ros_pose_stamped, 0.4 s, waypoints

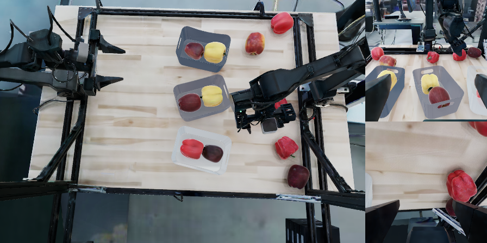R -142 -239 114, -44 -19 -88, 15 -98 14, 79. L 2 221 281, 1 -99 -17, -100 -1 0, 80. Camera -309 25 959, 21 1 -98, 3 -100 0
right_pose: {position: {x: -0.1421, y: -0.2388, z: 0.1136}, orientation: {x: 0.968, y: 0.057, z: -0.230, w: 0.086}}
right_gripper: {position: 0.0789}
left_pose: {position: {x: 0.0023, y: 0.2214, z: 0.2808}, orientation: {x: 0.541, y: -0.539, z: 0.460, w: 0.454}}
left_gripper: {position: 0.0800}

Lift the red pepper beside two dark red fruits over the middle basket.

right_pose: {position: {x: -0.1536, y: -0.3272, z: 0.0870}, orientation: {x: 0.916, y: 0.244, z: -0.305, w: 0.087}}
right_gripper: {position: 0.0795}
left_pose: {position: {x: 0.0022, y: 0.2213, z: 0.2810}, orientation: {x: 0.541, y: -0.539, z: 0.459, w: 0.454}}
left_gripper: {position: 0.0804}
